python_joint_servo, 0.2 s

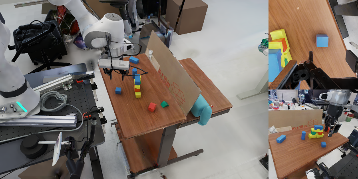R joints -9 14 9 -141 -3 154 -64, 472 9 118, -3 0 -100, -93 37 3, 61. Camera 346 -739 837, 19 65 -73, 96 -29 -1
arm.servo_j([-0.155, 0.248, 0.165, -2.467, -0.058, 2.689, -1.122])
arm.gripper.move(0.061)

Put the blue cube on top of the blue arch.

arm.servo_j([-0.135, 0.339, 0.137, -2.474, -0.089, 2.814, -1.068])
arm.gripper.move(0.060)
